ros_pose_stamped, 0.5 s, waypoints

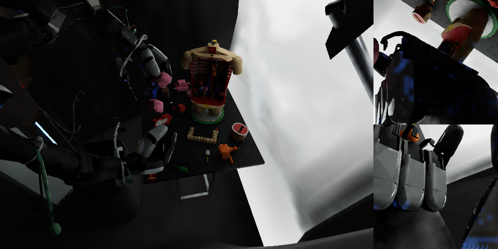R 369 -230 211, 88 -12 47, -48 -15 86, 31, tips 51 107 75, 54 51 79, 28 80 14, 41 79 -2, 54 79 -14. L 388 -37 264, 54 -82 16, 58 23 -78, 39, tips 38 -107 75, 38 -41 77, 23 -73 15, 37 -72 0, 52 -72 -12. Camera 352 -564 630, 14 64 -76, 97 -23 -2
right_pose: {position: {x: 0.3689, y: -0.2302, z: 0.2111}, orientation: {x: 0.424, y: 0.294, z: 0.628, w: 0.582}}
right_gripper: {position: 0.0311}
right_thumb: {thumb_x: 0.0509, thumb_y: 0.1069, thumb_z: 0.0746}
right_index: {index_x: 0.0537, index_y: 0.0511, index_z: 0.0790}
right_middle: {middle_x: 0.0277, middle_y: 0.0800, middle_z: 0.0143}
right_ring: {ring_x: 0.0407, ring_y: 0.0789, ring_z: -0.0018}
right_little: {little_x: 0.0541, little_y: 0.0788, little_z: -0.0141}
left_pose: {position: {x: 0.3876, y: -0.0367, z: 0.2643}, orientation: {x: 0.022, y: 0.648, z: -0.621, w: 0.441}}
left_gripper: {position: 0.0388}
left_thumb: {thumb_x: 0.0384, thumb_y: -0.1066, thumb_z: 0.0750}
left_index: {index_x: 0.0385, index_y: -0.0410, index_z: 0.0774}
left_middle: {middle_x: 0.0233, middle_y: -0.0727, middle_z: 0.0150}
left_ring: {ring_x: 0.0374, ring_y: -0.0723, ring_z: 0.0004}
left_little: {little_x: 0.0525, little_y: -0.0722, little_z: -0.0121}

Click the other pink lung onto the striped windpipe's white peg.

right_pose: {position: {x: 0.3650, y: -0.2377, z: 0.1853}, orientation: {x: 0.522, y: 0.288, z: 0.558, w: 0.577}}
right_gripper: {position: 0.0285}
right_thumb: {thumb_x: 0.0509, thumb_y: 0.1070, thumb_z: 0.0746}
left_pose: {position: {x: 0.4109, y: 0.0230, z: 0.2194}, orientation: {x: 0.058, y: 0.685, z: -0.603, w: 0.405}}
left_gripper: {position: 0.0233}
left_thumb: {thumb_x: 0.0386, thumb_y: -0.1066, thumb_z: 0.0749}
